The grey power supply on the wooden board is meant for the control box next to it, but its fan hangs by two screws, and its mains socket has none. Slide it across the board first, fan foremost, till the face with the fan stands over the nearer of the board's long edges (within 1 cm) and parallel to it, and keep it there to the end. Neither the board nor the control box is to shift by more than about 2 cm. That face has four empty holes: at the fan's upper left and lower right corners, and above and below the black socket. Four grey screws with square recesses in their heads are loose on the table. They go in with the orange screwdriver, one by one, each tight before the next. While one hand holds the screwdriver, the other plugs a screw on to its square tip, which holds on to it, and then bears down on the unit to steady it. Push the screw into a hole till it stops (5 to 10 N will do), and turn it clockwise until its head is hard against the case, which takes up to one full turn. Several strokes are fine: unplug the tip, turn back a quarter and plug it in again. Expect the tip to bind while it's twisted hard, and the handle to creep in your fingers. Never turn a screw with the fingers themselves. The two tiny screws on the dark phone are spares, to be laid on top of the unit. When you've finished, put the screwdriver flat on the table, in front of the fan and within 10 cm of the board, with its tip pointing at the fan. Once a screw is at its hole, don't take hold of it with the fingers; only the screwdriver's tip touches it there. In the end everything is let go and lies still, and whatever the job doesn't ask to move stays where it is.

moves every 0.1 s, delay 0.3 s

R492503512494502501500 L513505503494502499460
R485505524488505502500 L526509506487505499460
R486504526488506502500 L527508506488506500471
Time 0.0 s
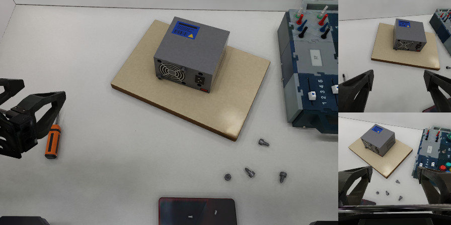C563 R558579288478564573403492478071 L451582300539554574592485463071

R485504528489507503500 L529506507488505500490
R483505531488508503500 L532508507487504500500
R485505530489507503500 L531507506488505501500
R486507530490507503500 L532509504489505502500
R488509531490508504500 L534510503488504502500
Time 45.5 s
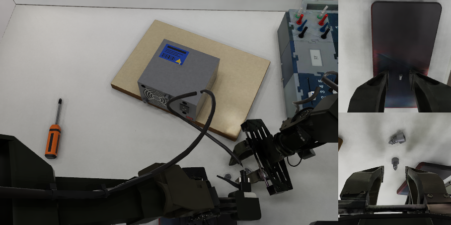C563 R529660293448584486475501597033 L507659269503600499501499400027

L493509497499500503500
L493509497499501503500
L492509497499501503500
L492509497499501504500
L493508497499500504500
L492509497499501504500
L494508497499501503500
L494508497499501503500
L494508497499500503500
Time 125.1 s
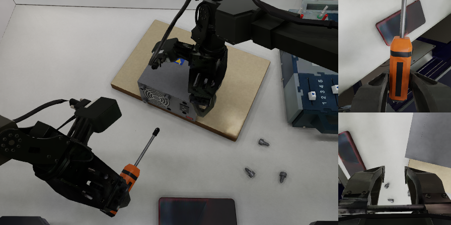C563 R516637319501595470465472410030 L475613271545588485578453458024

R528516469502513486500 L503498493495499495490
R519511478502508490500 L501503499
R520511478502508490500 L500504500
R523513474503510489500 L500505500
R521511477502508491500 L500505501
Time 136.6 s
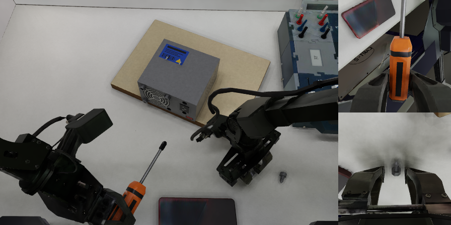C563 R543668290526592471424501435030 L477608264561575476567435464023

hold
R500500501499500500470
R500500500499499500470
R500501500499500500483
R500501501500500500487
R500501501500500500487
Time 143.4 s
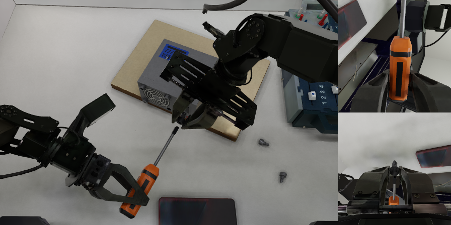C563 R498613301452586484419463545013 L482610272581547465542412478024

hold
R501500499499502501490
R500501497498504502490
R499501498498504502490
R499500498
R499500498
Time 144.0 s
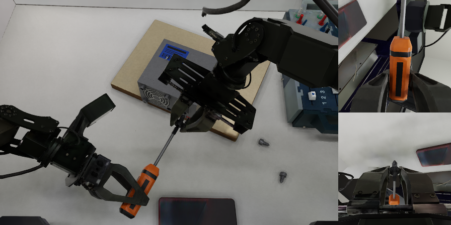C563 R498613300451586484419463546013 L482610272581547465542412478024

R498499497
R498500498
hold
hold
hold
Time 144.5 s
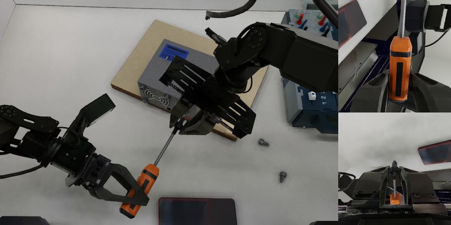C563 R497613299449585484421462549013 L482610272581547465542412478024

R498500498500500499490
R497500496500500498490
R496500494
R495499494
R496499494
R498500497
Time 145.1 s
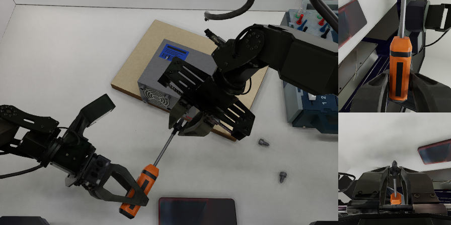C563 R497613298450585485421463550013 L482610272581547465542412478024

R499500498
R498499498
hold
hold
R499501498
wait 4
R499500498
hold
R499500499500499500517
R499500499500499500517
R499499499500499500514
R502500502
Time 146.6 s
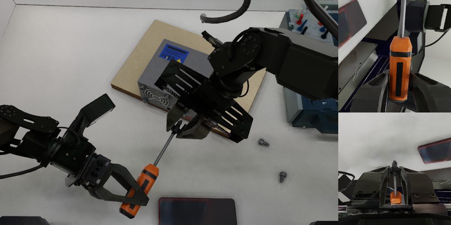C563 R496613297451586485421463549014 L482610272581547465542412479024

R503500505
R503500505
R503500505
R503500505
R503500505
R512490513
R521481520
R518482521
R514493530503503496500 L500515506501500502490
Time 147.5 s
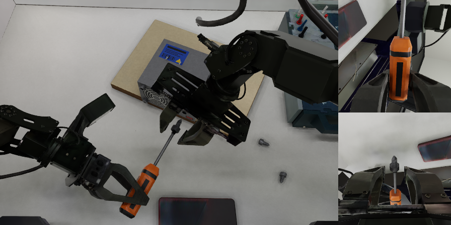C563 R496613295451586483420464547029 L482610272581547465542412479024

R510504538504501491500 L500529511502499504490
R510510544503501488500 L501537515502498505490
R509516546503502487500 L501537514502498506490
R508520545503502487500 L501537513502498506490
R507522545504502486500 L501536513502499505490
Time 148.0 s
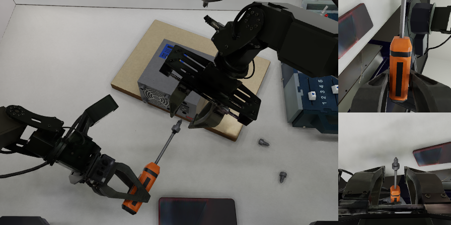C563 R500611303458589483417469546029 L482616275580550466544414476024

R507516536503502490500 L501526509501499504490
R507516535504502490500 L502525510502500504490
R507519538505502489500 L503528513503500504490
R507522542505502487500 L503533513503500505490
R505516533504501490500 L503525510502499504490
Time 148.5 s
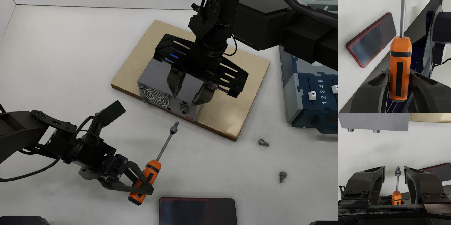C563 R501621317475596486412484545029 L481630280576557470552418476024

R505517531504501491500 L503527511502499504490
R505518530505501491500 L503529512503500504490
R506519530505501491500 L503529513503500504490
R505513525504501494500 L503521510502500503490
R504511519503501497500 L504515509502500502490
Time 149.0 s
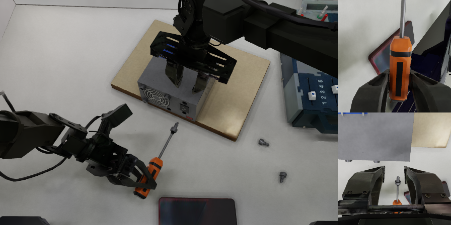C563 R503631329491599490410496544029 L482643285573563473557422474024

R504510514503501498500 L505510509
R504509512503501499500 L506507510501501501490
R504507511 L505505509
R504505509 L504504506501501501490
R505502507 L504502504
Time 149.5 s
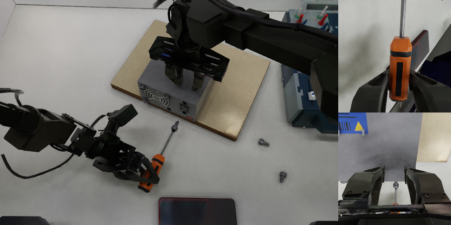C563 R503639335498600493410502544029 L483651290571566475561425473024

R505499507 L505500506
R506499506 L505499505
R506499506 L504499503
R506498506 L504498502
R506499505 L504498502
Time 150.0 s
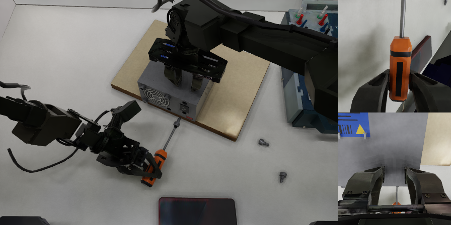C563 R503641336498600494410501543029 L484653293570567476561426472024

R505499505 L504498502
R504498505 L504498502
R504499504 L503498500
R504499504 L503498500
R504499504 L503498500
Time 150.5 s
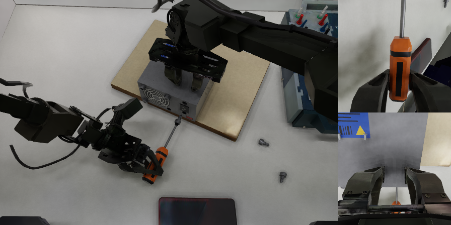C563 R503641336499600494410501543029 L485653294570567476561426472024

R504499504 L503498499
R504499504 L503498500
R504499504 L503498500
R504499504 L502498499
R504499504 L502498499
R504499504 L502498499
R504499504 L502498499
R504499504 L502498499
R504499504 L503498499
R504499504 L502498500
R504499504
R504499504 L501498502
R504499504 L501498501
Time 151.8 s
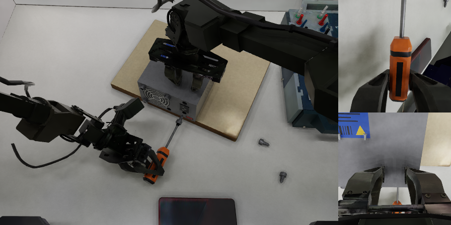C563 R503641336499600494410501543029 L485653294570567475561426472024

R503499503 L501498501
R501499502 L501498501
L501498501
L501498501
L500498502
L500499501
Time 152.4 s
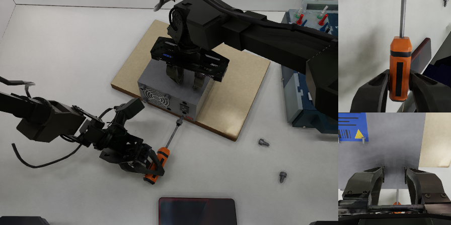C563 R504641337499600494410501544029 L485653294570567475561426472024

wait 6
R500504500 L500501501
R500509500 L501502503501499499490
R500508500 L501502502
R500510498 L501502503
R501512496 L500502503
R501515494 L501503503
R501515493 L500503502
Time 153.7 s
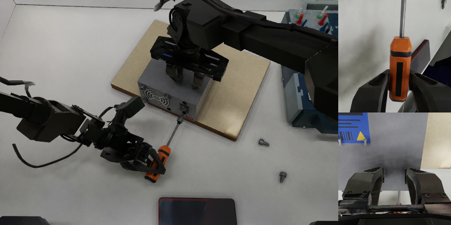C563 R504642338498600496410500544029 L486653295571567476561426471024

R501515490 L500503502
R500515487497500498500 L501503503
R501515487497500498500 L501503504
R501514489497499498500 L502503505
R501514488497499497500 L502503505
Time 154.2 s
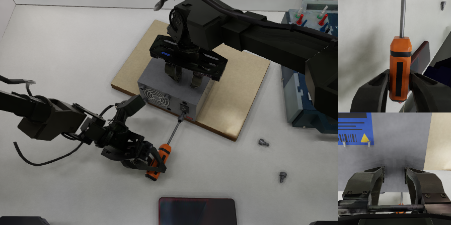C563 R503642339496600498411498545029 L486652296571567476560426470024

R501514488497499497500 L502502505
R501514488496499497500 L501502503
R501514488496498498500 L500502502
R501514488496498498500 L500502502
R502514489497498498500 L500502502
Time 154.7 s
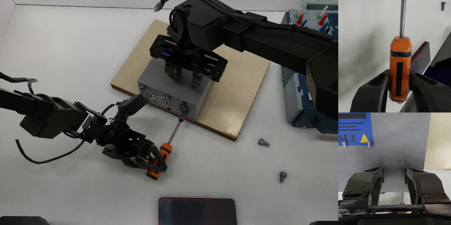C563 R503642339496600498411497546029 L487653296570567476560426471024

R502514488496499497500 L500502502
R501515488496499497500 L500502502
R501515489496498498500 L500501502
R501514489497498498500 L500501502
R501514489497498498500 L500501502
R501515488496499497500 L500501502
R502514489496499497500 L500501502
R501515488496498497500 L500502503
R501514489497498498500 L501502503
R501513489497498498500 L501502504
R501514488496499497500 L501501504
R501514488496499497500 L501501504
R501515488496498498500 L501501503
R501514489496498498500 L502500503
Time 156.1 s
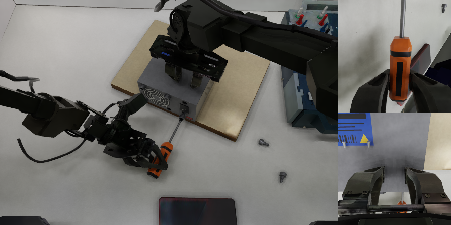C563 R503642339496600498411497546029 L487653297570567476561426471024

R502515488496498497500 L501500503
R502514489497498497500 L501500503
R501514489497499498500 L500500502
R501514489496498498500
R501514488496498498500
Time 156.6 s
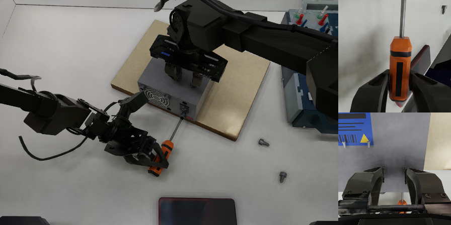C563 R503642339496600498411497546029 L488653298570567476561426471024

R502515488496498497500
R501514489497498497500
R502515488496498497500
R501515488496498498500
R501515488496498498500
R502515488496498497500
R502514489496498497500
R501515488496499497500
R501514489497499498500
R501514489496498498500
R501514488496498498500 L500500501
R502514489497498497500 L501500502
R502515488496498497500 L501499503
R501514488496498498500 L500500502503500507490
R501515488496499498500 L500500502507499514490
R501514488496499497500 L500499502510499519490
R501514488496499497500 L500499503511499520490
R501515488496498498500 L499499502512500520490
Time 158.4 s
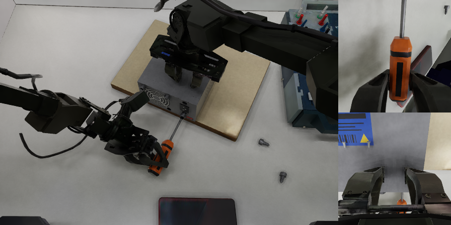C563 R503642339496600499411497546029 L488654299567570476564429470024

R501514488496498498500 L498499502512501520490
R501514488496498498500 L498499502512502521490
R501515488496498497500 L497499504512502521490
R501515488496498497500 L497499503513503520490
R501514488496498498500 L496500503513503520490
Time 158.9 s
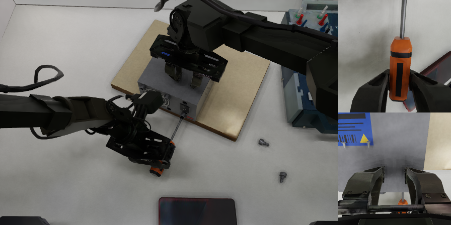C563 R503642339496600499411497546029 L489653298542590488582456464023

R501514488496498498500 L497499503513503521490
R501514488497498497500 L497499503512504521490
R501515488496498497500 L497500503512504521490
R501514488496498498500 L497500503512504521490
R501514488496498498500 L498499504512503521490
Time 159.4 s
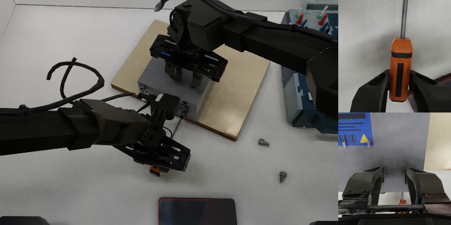C563 R503642339496600499411497546029 L490653298512599503591490461023

R501514488496498497500 L498499503511502521490
R501514488496498497500 L499499503511502521490
R501515488496498497500 L499499503511502521490
R500514488496498498500 L498498502511502521490
R501514488496498498500 L498498501512502521490
